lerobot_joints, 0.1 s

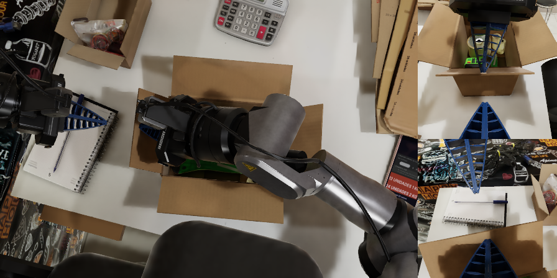R joints -51 -30 52 -107 115 -55 71, 305 159 200, 2 77 -64, 100 -2 0, 0. L joints 3 70 -1 -102 -53 -70 -2, 291 240 220, 14 -84 -53, -99 -16 0, 0. Camera 135 -1 1122, 19 5 -98, 24 -97 0
{"right_j1.pos": -50.5, "right_j2.pos": -29.7, "right_j3.pos": 51.7, "right_j4.pos": -106.9, "right_j5.pos": 114.7, "right_j6.pos": -55.2, "right_j7.pos": 71.2, "right_grip.pos": 0, "left_j1.pos": 3.4, "left_j2.pos": 70.4, "left_j3.pos": -0.5, "left_j4.pos": -101.5, "left_j5.pos": -52.6, "left_j6.pos": -70.4, "left_j7.pos": -2.1, "left_grip.pos": 0}

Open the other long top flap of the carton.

{"right_j1.pos": -50.6, "right_j2.pos": -30.0, "right_j3.pos": 52.2, "right_j4.pos": -107.0, "right_j5.pos": 114.2, "right_j6.pos": -55.0, "right_j7.pos": 70.9, "right_grip.pos": 0, "left_j1.pos": 3.4, "left_j2.pos": 70.6, "left_j3.pos": -0.8, "left_j4.pos": -101.5, "left_j5.pos": -52.4, "left_j6.pos": -70.2, "left_j7.pos": -2.0, "left_grip.pos": 0}
